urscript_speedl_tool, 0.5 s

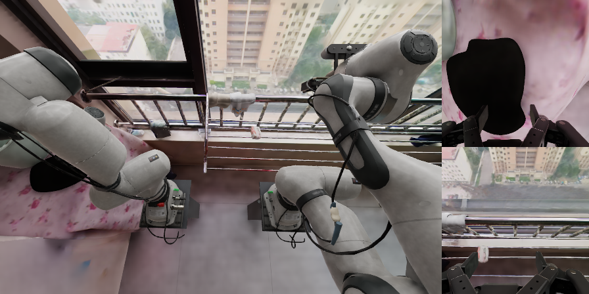R 363 513 461, 1 87 49, 100 0 -2, 89. L -727 859 322, -56 79 -26, 75 61 25, 69. Camera 1768, -1 92 40, 100 1 0

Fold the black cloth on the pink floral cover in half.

speedl(in_tool([0.000, 0.000, 0.000, 0.00, 0.00, 0.00]), a=5) # right
rq_move(0) # right
speedl(in_tool([0.008, 0.018, 0.017, 0.07, -0.01, 0.00]), a=5) # left
rq_move(59) # left
